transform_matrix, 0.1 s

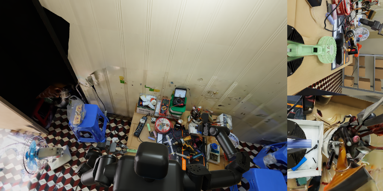R 480 -431 114, 41 0 -91, 1 -100 0, 18. L 240 188 26, 0 -98 -21, -100 0 0, 24. Camera -89 41 1435, 54 3 -84, 10 -99 3
right matrix: 0.912 0.007 0.409 0.480 0.008 -1.000 -0.001 -0.431 0.409 0.004 -0.912 0.114; gripper: 0.018
left matrix: -0.002 -1.000 -0.004 0.240 -0.211 0.004 -0.977 0.188 0.977 -0.001 -0.211 0.026; gripper: 0.024

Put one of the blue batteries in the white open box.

right matrix: 0.912 -0.009 0.409 0.483 -0.006 -1.000 -0.008 -0.438 0.409 0.005 -0.912 0.110; gripper: 0.000
left matrix: -0.002 -1.000 -0.004 0.240 -0.211 0.005 -0.977 0.188 0.977 -0.001 -0.211 0.026; gripper: 0.000
